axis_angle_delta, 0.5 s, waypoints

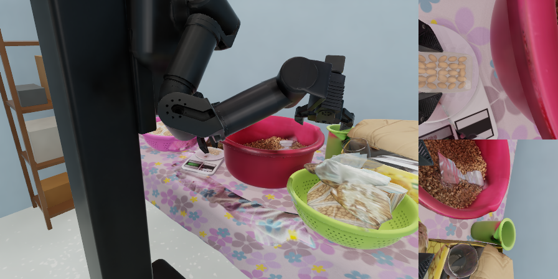R 264 -446 283, 76 31 -57, 36 -93 -3, 103. L 277 41 46, 2 -43 -90, -100 -3 -1, 53. Camera -540 -741 542, 67 65 -37, 70 -72 0

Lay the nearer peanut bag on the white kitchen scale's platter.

left position: 0.0 0.1 4.6; gripper: 7.4
